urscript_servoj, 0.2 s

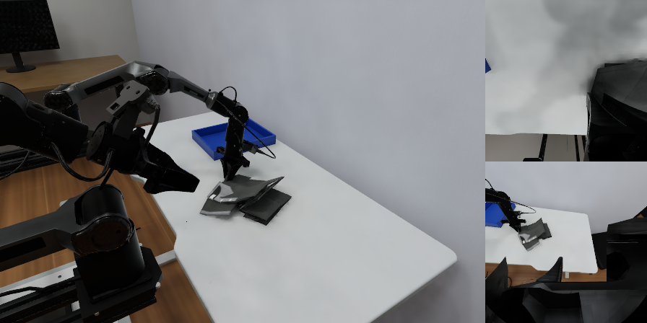R joints -2 0 -24 0 70 -8, 112 -312 339, 79 -4 -61, 4 -99 12, 100. L joints -26 163 -128 -8 70 -35, 413 68 20, -25 -6 -97, 19 -98 1, 12. Camera -19 -734 602, 45 74 -50, 85 -52 0
servoj([-0.0327, -0.0016, -0.4216, -0.0037, 1.2233, -0.1419]) # right
rq_move(0) # right
servoj([-0.4521, 2.8406, -2.2391, -0.1443, 1.2153, -0.6144]) # left
rq_move(225) # left

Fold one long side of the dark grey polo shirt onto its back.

servoj([-0.4701, 2.8095, -2.1981, -0.1097, 1.2010, -0.6178]) # left
rq_move(255) # left
